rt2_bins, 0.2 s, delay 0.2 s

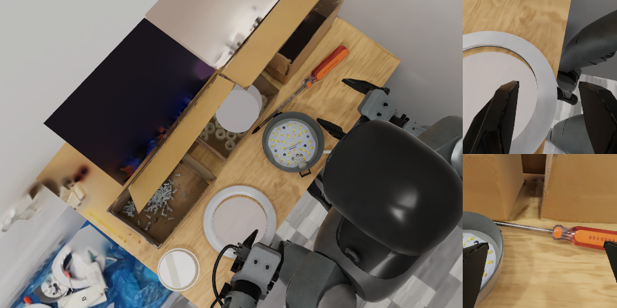R 161 -142 64, 93 16 -34, 16 -99 -2, 82. L 79 124 38, 24 -79 -57, -96 -30 1, 43. Camera 133 164 1010, 11 -11 -99, -73 -69 0

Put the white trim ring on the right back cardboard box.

0 128 128 128 128 128 128 0 128 128 127 128 128 128 123
